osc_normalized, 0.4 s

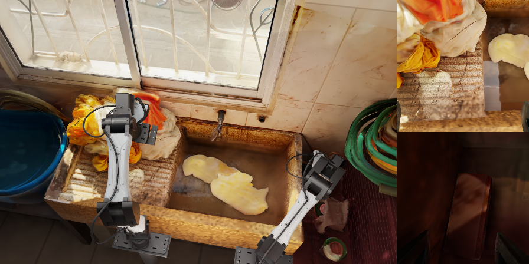R 481 -423 68, 57 29 -77, 17 -96 -24, 57. L 279 267 486, 48 -1 -88, -3 -100 0, 98. Camera -338 -43 1414, 58 10 -81, 16 -99 0

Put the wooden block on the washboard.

[0.086, -0.014, -0.116, 0.000, 0.000, 0.000, -0.10, 0.000, 0.000, 0.000, 0.000, 0.000, 0.000, -1.00]
